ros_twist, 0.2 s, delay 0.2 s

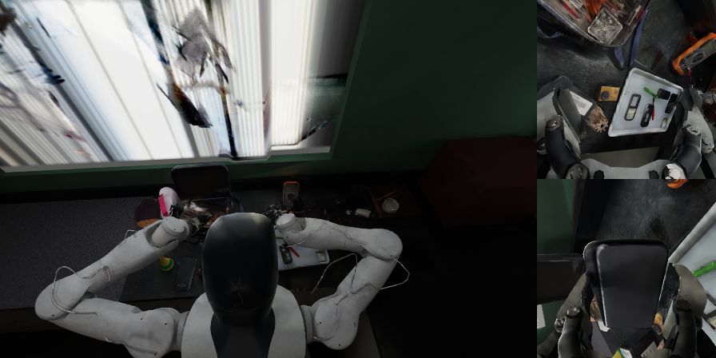R 490 -123 186, 75 15 -64, -53 -44 -72, 71. L 435 195 218, 60 -32 -74, 41 -67 62, 97. Camera -126 -67 1145, 65 -3 -76, -6 -100 -1

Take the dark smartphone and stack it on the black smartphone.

right_twist: {linear: {x: 0.056, y: 0.151, z: 0.041}, angular: {x: 0.41, y: -0.24, z: -0.59}}
right_gripper: {position: 0.031}
left_twist: {linear: {x: 0.050, y: -0.110, z: 0.013}, angular: {x: -0.53, y: -0.15, z: 0.64}}
left_gripper: {position: 0.097}
